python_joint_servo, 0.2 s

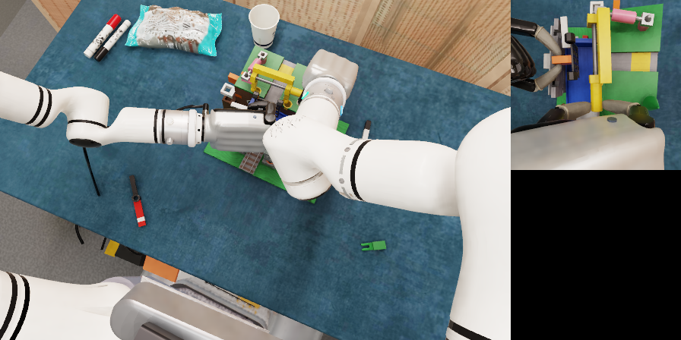R joints 98 -83 15 -89 34 64 -47, 470 -5 196, -10 32 -94, 99 0 -11, 13, tips -4 79 123, -2 117 130, -9 86 77, -27 86 72, -46 90 69. L joints -50 -83 -9 -83 117 50 68, 416 57 174, 84 -7 -53, -6 -100 4, 10, tips -2 80 131, 0 115 139, 10 86 85, 28 87 81, 46 93 78. Camera 132 -46 767, 28 11 -95, 39 -92 0
right.servo_j([1.711, -1.448, 0.264, -1.556, 0.589, 1.118, -0.825])
right.gripper.move(0.013)
right.move_thumb(-0.004, 0.079, 0.123)
right.move_index(-0.002, 0.117, 0.130)
right.move_middle(-0.009, 0.086, 0.077)
right.move_ring(-0.027, 0.086, 0.072)
right.move_little(-0.046, 0.090, 0.069)
left.servo_j([-0.873, -1.445, -0.154, -1.450, 2.035, 0.872, 1.195])
left.gripper.move(0.010)
left.move_thumb(-0.002, 0.080, 0.131)
left.move_index(0.000, 0.115, 0.139)
left.move_middle(0.010, 0.086, 0.085)
left.move_ring(0.028, 0.087, 0.081)
left.move_little(0.046, 0.093, 0.078)

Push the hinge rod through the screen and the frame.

right.servo_j([1.708, -1.450, 0.265, -1.557, 0.591, 1.113, -0.828])
right.gripper.move(0.000)
right.move_index(-0.002, 0.117, 0.129)
left.servo_j([-0.870, -1.444, -0.152, -1.449, 2.032, 0.869, 1.197])
left.gripper.move(0.000)
left.move_thumb(-0.002, 0.079, 0.132)
